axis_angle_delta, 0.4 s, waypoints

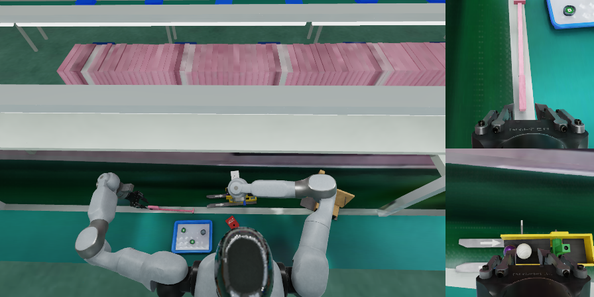R 481 6 146, 38 4 -93, 10 -99 0, 34. L 415 522 69, -2 -41 -91, -100 5 0, 33. Camera -81 37 1383, 57 3 -82, 2 -100 -2

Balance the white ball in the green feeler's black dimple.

right position: 0.1 -0.1 -0.5; rotation: -0.11 0.17 -0.98 0.3; gripper: 3.4
left position: -0.1 0.1 0.0; rotation: 0.70 0.64 -0.32 0.1; gripper: 3.4
